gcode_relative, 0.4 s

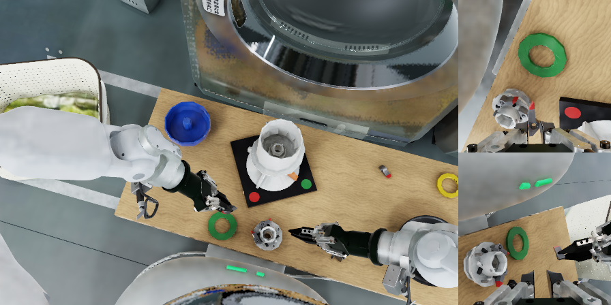R 291 -73 273, 2 84 -55, 20 53 82, 13. L 318 79 229, -2 -62 -78, 86 39 -33, 12. Camera 105 22 1264, 31 8 -95, 26 -97 0

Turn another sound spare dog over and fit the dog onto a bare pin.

T1 G91 G1 X-8.1 Y-14.8 Z12.6 A13.8 B-7.2 C2.3 S12.3
T2 G91 G1 X-5.8 Y-18.9 Z12.0 A-9.7 B9.2 C7.9 S5.7
